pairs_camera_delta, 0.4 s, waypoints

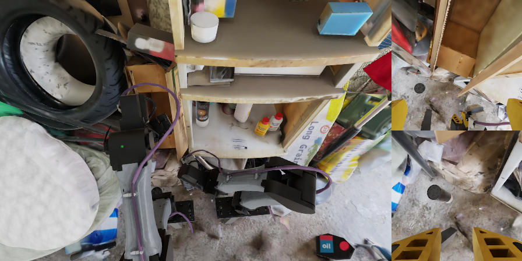R -38 200 851, -41 7 91, 85 -32 41, 23. L -144 -1 622, -7 -12 99, 89 -45 1, 84. Camera 1349, -2 -51 -86

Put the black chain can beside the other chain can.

R: position x=-72 y=+8 z=+12 rotation rx=+6.1 ry=-13.4 rz=-14.8 grip=-1 | L: position x=+0 y=+0 z=+0 rotation rx=-0.1 ry=+0.0 rz=-0.1 grip=+1
